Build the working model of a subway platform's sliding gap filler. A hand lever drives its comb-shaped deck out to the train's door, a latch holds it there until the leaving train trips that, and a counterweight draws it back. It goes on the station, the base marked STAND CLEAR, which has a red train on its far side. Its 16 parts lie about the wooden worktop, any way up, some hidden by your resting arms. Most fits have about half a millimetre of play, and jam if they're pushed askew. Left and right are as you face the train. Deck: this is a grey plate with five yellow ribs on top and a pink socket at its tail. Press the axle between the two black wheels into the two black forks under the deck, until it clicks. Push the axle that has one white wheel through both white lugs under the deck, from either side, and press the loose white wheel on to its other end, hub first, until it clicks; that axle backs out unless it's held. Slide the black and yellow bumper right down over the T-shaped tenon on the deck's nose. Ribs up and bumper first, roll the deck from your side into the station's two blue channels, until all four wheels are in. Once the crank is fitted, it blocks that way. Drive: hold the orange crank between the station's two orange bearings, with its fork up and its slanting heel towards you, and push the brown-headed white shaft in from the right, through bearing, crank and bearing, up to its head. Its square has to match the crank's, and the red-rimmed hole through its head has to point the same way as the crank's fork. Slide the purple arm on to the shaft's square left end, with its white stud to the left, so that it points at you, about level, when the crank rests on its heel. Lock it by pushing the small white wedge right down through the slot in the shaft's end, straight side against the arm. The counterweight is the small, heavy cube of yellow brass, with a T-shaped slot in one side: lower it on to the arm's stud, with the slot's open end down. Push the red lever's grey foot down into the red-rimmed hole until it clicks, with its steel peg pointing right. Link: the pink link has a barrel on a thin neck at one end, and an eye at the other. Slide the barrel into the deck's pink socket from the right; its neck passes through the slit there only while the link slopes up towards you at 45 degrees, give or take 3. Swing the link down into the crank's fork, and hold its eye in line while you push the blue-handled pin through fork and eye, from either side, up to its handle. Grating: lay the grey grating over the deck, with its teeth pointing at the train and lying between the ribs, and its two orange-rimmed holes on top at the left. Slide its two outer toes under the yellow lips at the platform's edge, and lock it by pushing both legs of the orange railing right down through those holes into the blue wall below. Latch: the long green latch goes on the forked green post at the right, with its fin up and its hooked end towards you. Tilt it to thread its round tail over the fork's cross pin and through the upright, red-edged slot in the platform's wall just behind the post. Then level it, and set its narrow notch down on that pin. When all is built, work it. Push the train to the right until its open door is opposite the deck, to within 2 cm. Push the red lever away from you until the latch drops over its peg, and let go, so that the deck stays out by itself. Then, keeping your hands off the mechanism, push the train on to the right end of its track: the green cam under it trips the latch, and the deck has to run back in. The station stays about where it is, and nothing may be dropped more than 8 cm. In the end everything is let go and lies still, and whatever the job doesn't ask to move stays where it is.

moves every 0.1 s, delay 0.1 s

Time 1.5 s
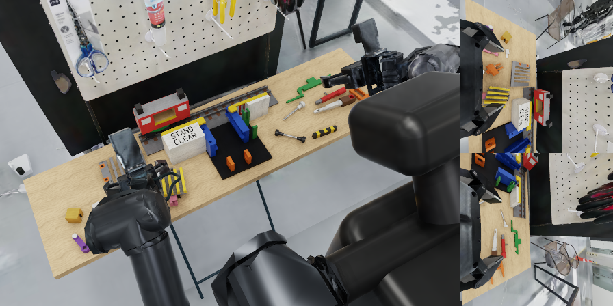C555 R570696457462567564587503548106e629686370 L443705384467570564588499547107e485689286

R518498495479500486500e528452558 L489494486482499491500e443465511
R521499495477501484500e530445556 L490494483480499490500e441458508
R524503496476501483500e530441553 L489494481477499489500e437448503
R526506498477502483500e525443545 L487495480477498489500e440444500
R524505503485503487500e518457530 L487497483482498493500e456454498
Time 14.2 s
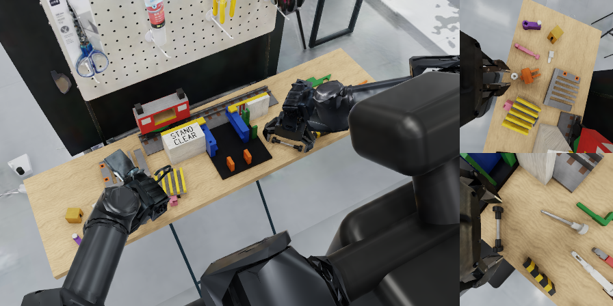C555 R542746430500600500594500465106e617659402 L448734369483597520574499567025e450659281

L498508502500503500500
L500507501
Re500494503 L498506502
Re500494504 L499506502
R501498502 L499506502
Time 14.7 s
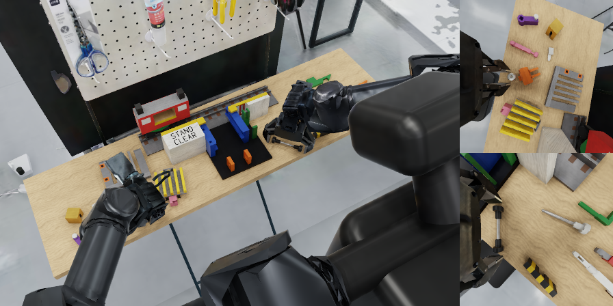C555 R542746429500600499594500465106e617658402 L447738370484597520577499564025e450660282

R500498501 L499504502
hold
hold
hold
hold
L500499500500500500474
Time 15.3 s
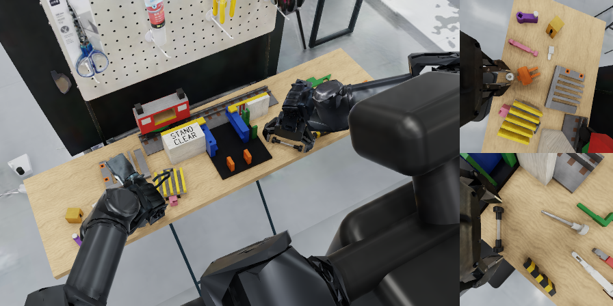C555 R542746430500600500594500465106e617657403 L447739370484597520577499564025e451660283

L500500500500500500474
L500500500500500500481
L500500500500500500481
L500500500500500500481
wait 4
L500500500500500500514
L500500500500500500506
hold
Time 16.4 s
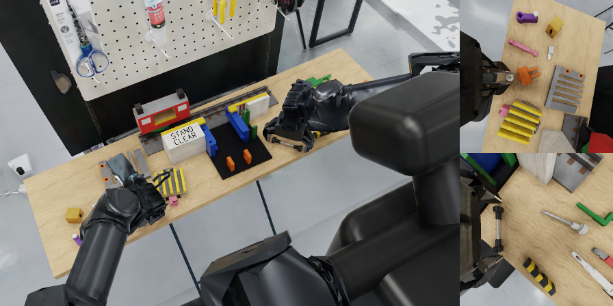C555 R542746430500600500594500465106e617657403 L447739370484597520577499564023e451660283

hold
hold
hold
R500496500 L501496499
R500492500 L501492498
R500485501 L501485498499500499500
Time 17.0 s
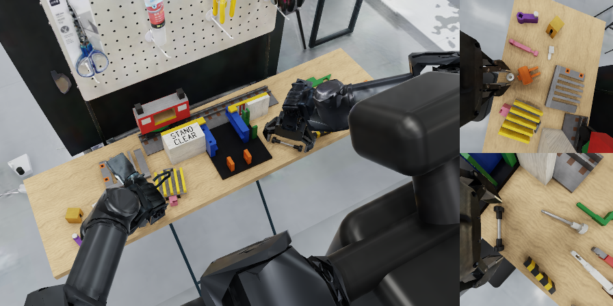C555 R542745430500600500594500465106e617657403 L448738370484597520577499564025e451660283

R499479501 L501482498497500498500
R498481502 L498482502495500496500
R498486502 L495484504493500494500
R499493501 L494489506492500493500
R499497501 L494492508492500494500
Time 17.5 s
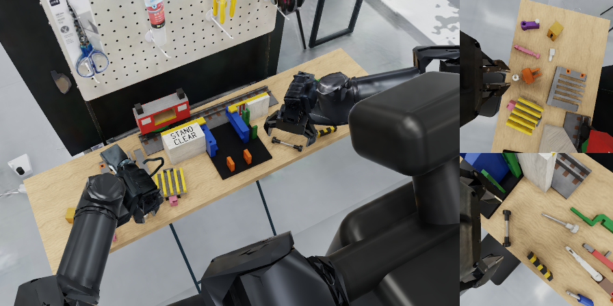C555 R542738430500600500594500465106e619654404 L448731369492599510577499564025e449658288

L495495507494499495500
L497496506496499496500
L497497503496500497500
L498498502e497493509
L499499502e497493503
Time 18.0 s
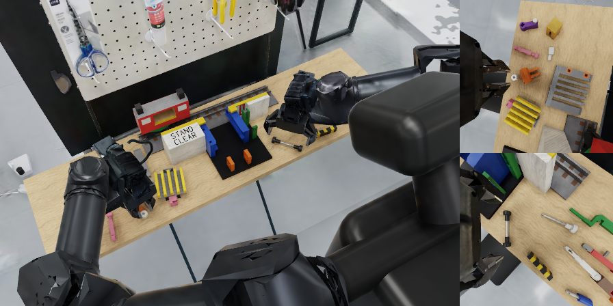C555 R542737430500600500594500465106e620654404 L447730371501600501577499564025e450657297

L498499500
hold
hold
hold
L500506499
L501514498
